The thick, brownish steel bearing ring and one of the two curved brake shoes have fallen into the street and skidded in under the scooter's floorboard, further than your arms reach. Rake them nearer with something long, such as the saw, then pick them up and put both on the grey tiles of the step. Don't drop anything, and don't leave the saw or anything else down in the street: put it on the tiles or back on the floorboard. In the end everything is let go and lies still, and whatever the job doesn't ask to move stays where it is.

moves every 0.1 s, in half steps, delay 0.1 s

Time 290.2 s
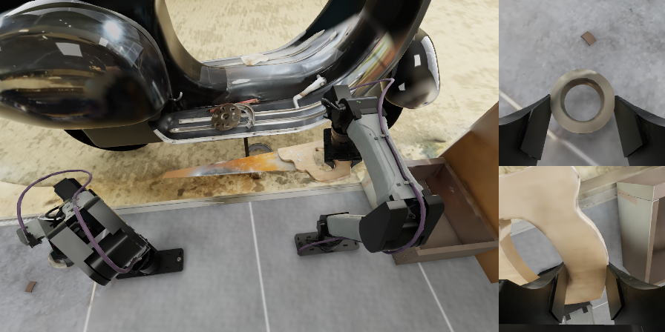C556 R568654352530591528595474484044 L361682292434544439430493571076

R439536493493500507490 L494472424487472515490
R436536496495502509490 L494472429487474515490
R429536500499502510490 L492474425487472515490
R415540504501500511490 L494476408485466513490
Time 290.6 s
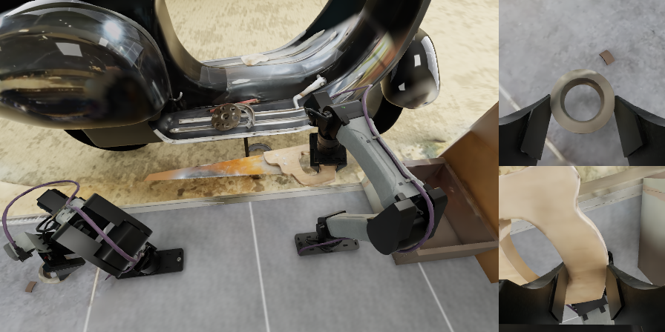C556 R557657350524593529597479487044 L359682282442542430421493561076

R427536506499500510490 L499480424485472511490
R425536508499502510490 L498488431485474511490
R420538508500504508490 L498492431485474511490
R405542506502502510490 L499498421486468509490
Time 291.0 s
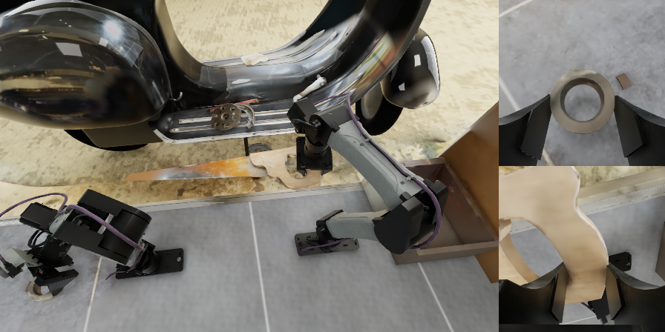C556 R546660349516594532599487489044 L358682272452540422414495551076

R421540506499502507490 L501492433488474510490
R420540505500502508490 L499496453489480512490
R414540505502502510490 L499500469491486513490
R402542503505502510490 L502510472491488510490
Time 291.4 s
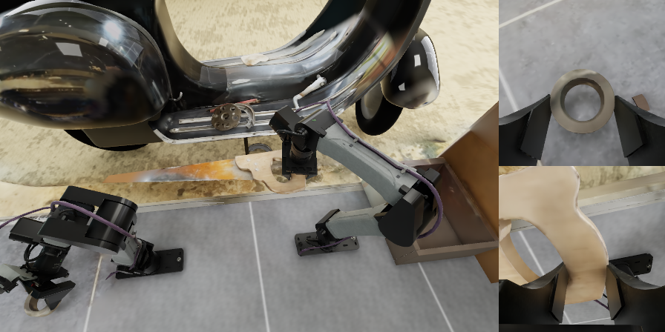C556 R535663347509594533599493491044 L357686263461538417409497542076

R417538505502500507490 L506506473491488510490
R415538504503502508490 L508504480492490509490
R410538504505502510490 L505504486493492510490
R398538502509502511490 L508508488493494507490
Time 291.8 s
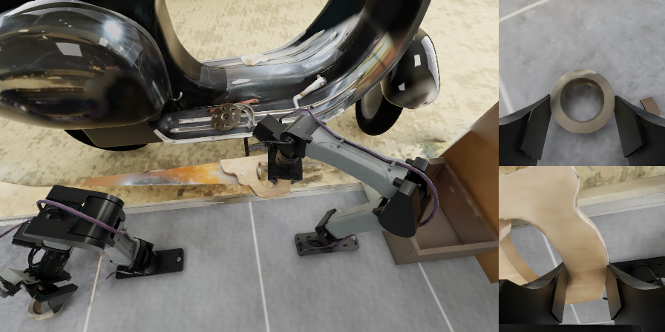C556 R523666344503594533600499494044 L357690262463538416408498540076

R412536504509502508490 L511506488493494507490
R411534505510504509490 L512500490495494506490
R406532509512504511490 L511496491495496506490
R393534505512502514490 L512498492496496504490
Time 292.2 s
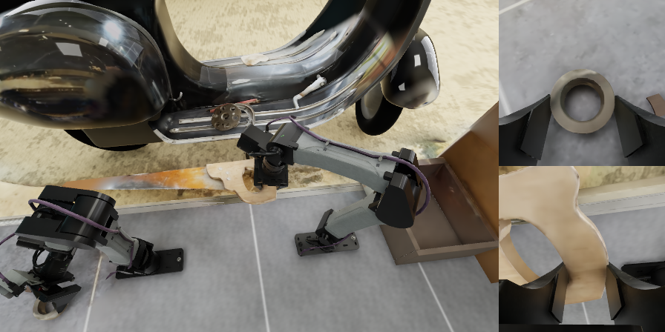C556 R512668341497594533600504496044 L358694262463539416408500540076

R406528511513502512490 L512498492496496504490
R400526512515502513490 L512496492496496504490
R393524511518504516490 L514494491496496504490
R379526506519502518490 L514496491494496503490
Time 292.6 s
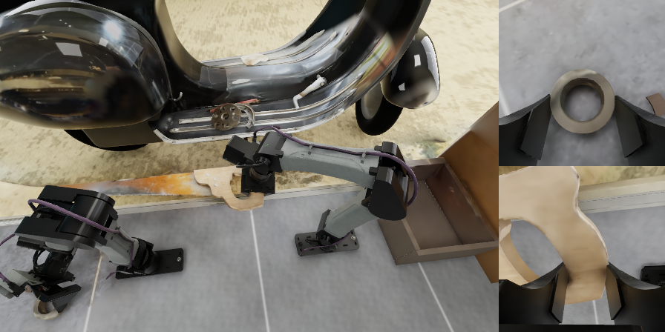C556 R502673337493594533600508497044 L358694262463540416409500540076

R394518515519502515490 L514496491494496503490
R395518518522504517490 L514494491494496503490
R392524518523506516490 L514496491496496502490
R382534511525506517490 L512496492
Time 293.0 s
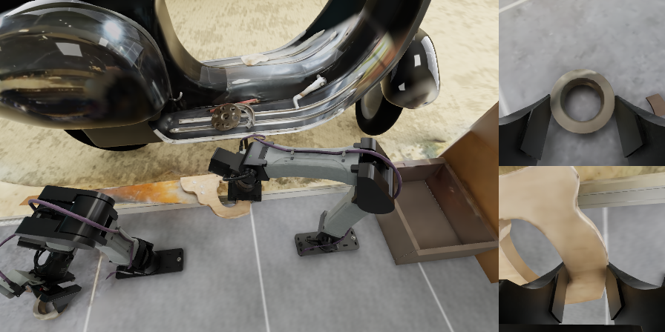C556 R492676333489594533599512500044 L358694262462539416409499540076

R399528513523504513490 L512496492
R411540511522502509490 L511496494
R420550511520502505490 L511496494
R424550512520502505490 L507496495
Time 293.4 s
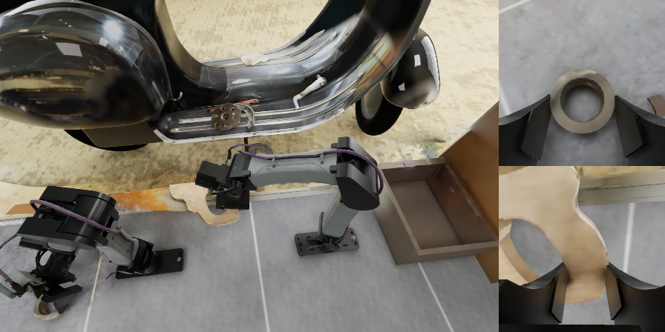C556 R483682329488593534599513501044 L359694262462538416408498540076

R440560510518500498490 L504496496
R454558512517500496490 L500496497
R458546519518502498490 L500496497
R467544519517502496490 L499496499
